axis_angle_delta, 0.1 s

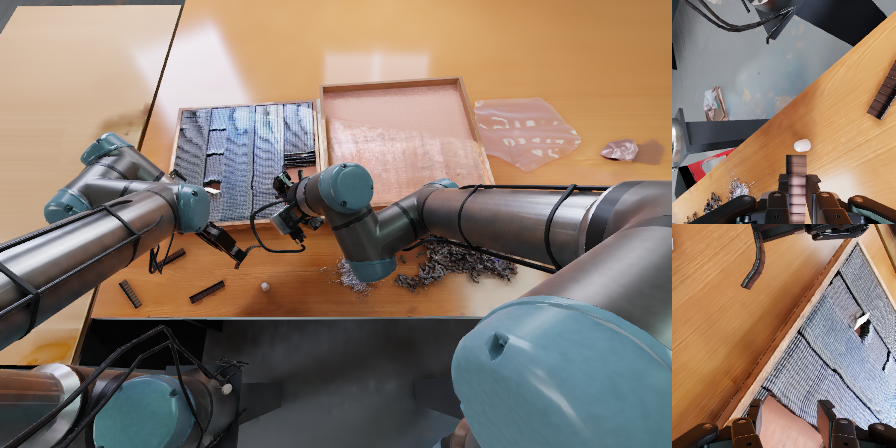R 415 141 94, 35 43 -83, 62 56 55, 48. L 297 243 92, -38 -60 -70, 37 60 -71, 18. Camera 48 24 787, 42 1 -91, -1 -100 -2

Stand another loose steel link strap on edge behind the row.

right position: 0.2 0.0 0.8; rotation: 0.33 -0.62 0.71 6.3; gripper: 4.8
left rotation: -0.08 0.12 -0.99 0.1; gripper: 0.0
